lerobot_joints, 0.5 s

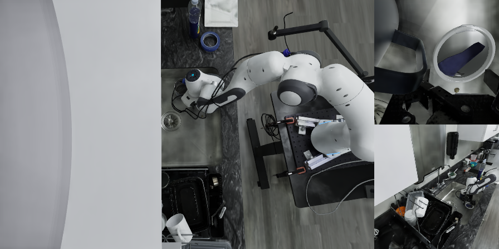R joints -45 71 17 -80 -15 135 -101, 550 -293 -137, -12 22 -97, -95 26 17, 88. Camera 667 31 1205, -1 -18 -98, -99 15 -1
{"j1.pos": -45.0, "j2.pos": 70.7, "j3.pos": 17.2, "j4.pos": -80.0, "j5.pos": -14.8, "j6.pos": 134.8, "j7.pos": -101.0, "grip.pos": 100}

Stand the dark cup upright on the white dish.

{"j1.pos": -45.2, "j2.pos": 70.2, "j3.pos": 17.3, "j4.pos": -81.0, "j5.pos": -14.8, "j6.pos": 135.2, "j7.pos": -101.0, "grip.pos": 100}
